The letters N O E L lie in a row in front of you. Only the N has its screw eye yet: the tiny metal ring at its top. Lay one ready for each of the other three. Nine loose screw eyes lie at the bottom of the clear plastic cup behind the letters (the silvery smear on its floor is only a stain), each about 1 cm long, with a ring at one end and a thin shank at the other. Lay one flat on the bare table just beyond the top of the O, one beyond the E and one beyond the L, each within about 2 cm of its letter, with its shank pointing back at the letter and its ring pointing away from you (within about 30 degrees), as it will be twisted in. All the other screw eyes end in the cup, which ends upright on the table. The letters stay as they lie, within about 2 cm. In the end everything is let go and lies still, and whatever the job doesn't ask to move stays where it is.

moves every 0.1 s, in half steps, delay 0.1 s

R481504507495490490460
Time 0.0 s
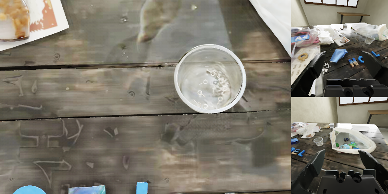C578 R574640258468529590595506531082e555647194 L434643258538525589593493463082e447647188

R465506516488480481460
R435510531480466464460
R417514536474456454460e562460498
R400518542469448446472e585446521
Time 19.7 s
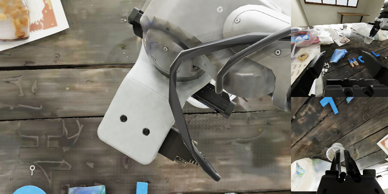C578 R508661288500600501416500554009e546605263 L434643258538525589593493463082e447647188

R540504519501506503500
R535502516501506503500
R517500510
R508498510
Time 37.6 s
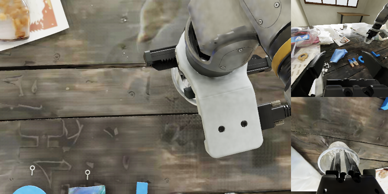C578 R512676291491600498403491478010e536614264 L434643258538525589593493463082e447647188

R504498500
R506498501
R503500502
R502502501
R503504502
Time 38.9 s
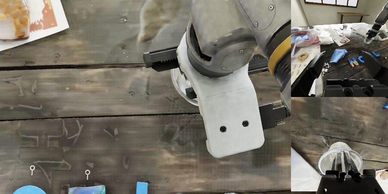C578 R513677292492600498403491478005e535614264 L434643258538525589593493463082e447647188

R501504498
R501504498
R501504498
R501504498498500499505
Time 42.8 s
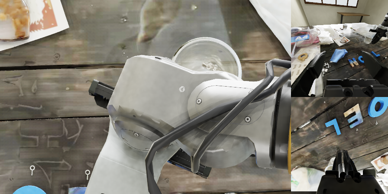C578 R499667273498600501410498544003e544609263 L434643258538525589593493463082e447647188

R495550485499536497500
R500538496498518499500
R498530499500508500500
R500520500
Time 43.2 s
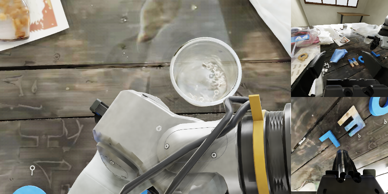C578 R497675270500600501420500560003e541615263 L434643258538525589593493463082e447647188

R498516499
R499512497
R499510497
R498508496
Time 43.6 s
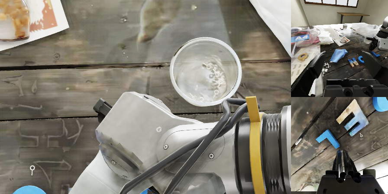C578 R498677271500600501421499561003e541616263 L434643258538525589593493463082e447647188

R496506495
R496504495
R496502495
R497502493
R497502493
R496502495
R496504495
R496504495498500503514
R497502493498500503506
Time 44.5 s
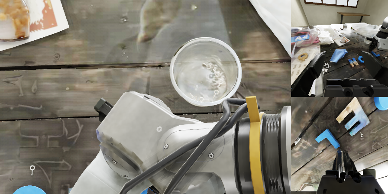C578 R498678271500600502421499561005e540616263 L434643258538525589593493463082e447647188

R498502492
R500504493
R499504495
R499504495
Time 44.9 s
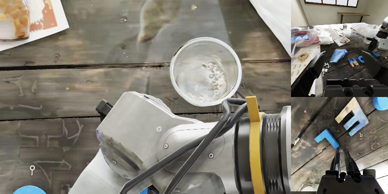C578 R498678271500600502421499561009e540616263 L434643258538525589593493463082e447647188

R500502493
R498494492
R500488493
R491462495497494501500
R484440500499488502500
R456418504498468503540
R438408507496452502540
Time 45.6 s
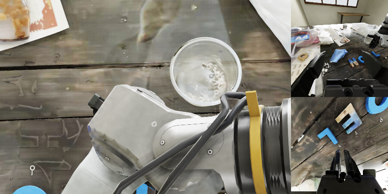C578 R496671272501600503418499557015e539612264 L434643258538525589593493463082e447647188

R433418506496450502540
R443434505493460503540
R458456503493472503528
R467464504495480504512e471468494
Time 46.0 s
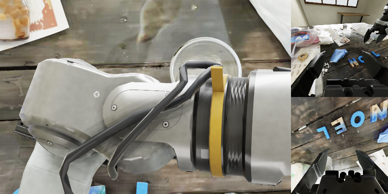C578 R486658273500600502405500532074e532605264 L434643258538525589593493463082e447647188

R481480500498490503500e483474497
R492492498
R499504495
hold
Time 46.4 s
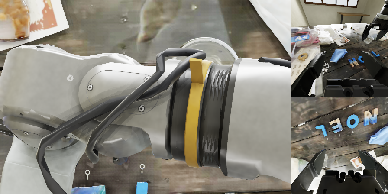C578 R483655274500600502403499526080e529601263 L434643258538525589593493463082e447647188

hold
hold
hold
hold
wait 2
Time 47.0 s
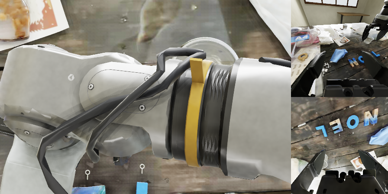C578 R483655273500600501403499526080e529601263 L434643258538525589593493463082e447647188

hold
hold
hold
hold
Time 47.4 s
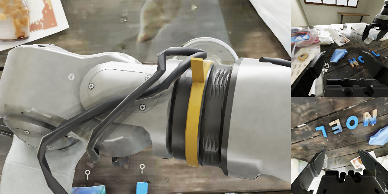C578 R483655273499600501403499526080e529601263 L434643258538525589593493463082e447647188

hold
hold
hold
hold
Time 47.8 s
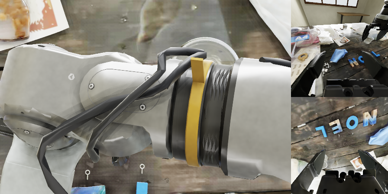C578 R483655273499600501403499526080e529601263 L434643258538525589593493463082e447647188

done
